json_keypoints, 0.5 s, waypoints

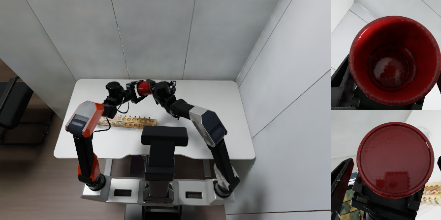R 437 68 271, 76 51 -41, -28 -31 -91, 94. L 446 109 254, 66 -72 -22, 55 26 80, 78. Camera -153 -19 1041, 51 1 -86, 4 -100 2
{"right": {"points": [345.5, 6.9, 319.7, 452.7, 85.5, 323.0, 420.7, 50.2, 218.9]}, "left": {"points": [367.2, 195.2, 280.6, 473.2, 121.7, 293.4, 419.6, 96.2, 215.4]}}

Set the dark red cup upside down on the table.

{"right": {"points": [353.3, 12.1, 314.8, 456.2, 86.1, 304.2, 433.2, 59.2, 227.8]}, "left": {"points": [367.5, 195.6, 280.1, 469.2, 119.8, 288.0, 423.6, 98.1, 220.9]}}
